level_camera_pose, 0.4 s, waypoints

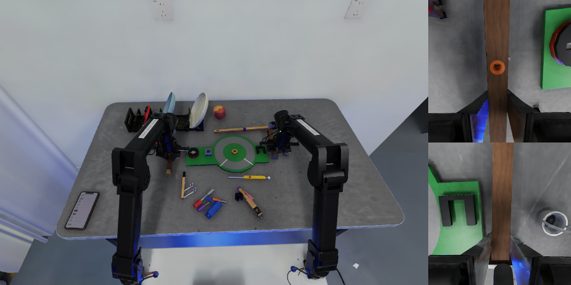R 291 792 588, -2 99 16, 100 3 -1, 20. L -188 789 544, 0 100 -1, 100 0 -5, 20. Camera 832, 1 78 63, 100 -1 0
R573698397498599516600503499020 L453697386500600499600500495020

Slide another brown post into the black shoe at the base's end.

R576696389500599515600501499000 L453697386500600499600500495000
